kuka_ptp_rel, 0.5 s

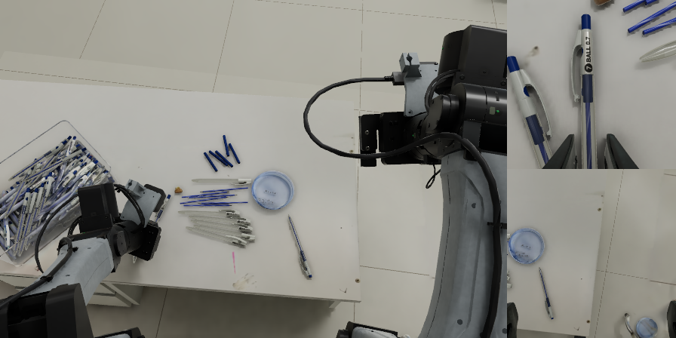R joints -13 78 99 -84 -7 -12, 277 -233 316, 46 1 -89, 2 -100 0, 98. L joints 11 78 24 -11 17 30, 262 191 14, 45 -21 -87, -39 -92 2, 20. Camera -35 -16 839, 46 -1 -89, -2 -100 0

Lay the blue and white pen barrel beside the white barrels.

L: PTP_REL {A1 0.11, A2 0.02, A3 0.01, A4 0.06, A5 0.05, A6 0.11}
L: GRIP(19.3)
